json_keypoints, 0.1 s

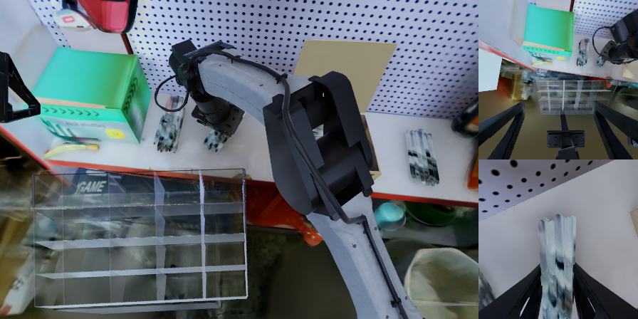R 470 4 23, 29 -17 -94, -52 -85 0, 42. L 279 275 312, 45 0 -89, 1 -100 1, 98. Camera 56 -3 550, 51 -4 -86, -5 -100 2
{"right": {"points": [435.3, 24.2, 136.1, 486.3, 29.9, 23.3, 454.0, -22.9, 23.0]}, "left": {"points": [225.0, 275.1, 418.7, 279.8, 215.6, 312.2, 278.2, 333.8, 310.9]}}

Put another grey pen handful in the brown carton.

{"right": {"points": [430.9, 22.1, 164.3, 480.6, 24.7, 51.4, 450.8, -23.7, 51.5]}, "left": {"points": [225.0, 275.1, 418.8, 279.9, 215.6, 312.4, 278.3, 333.8, 311.1]}}
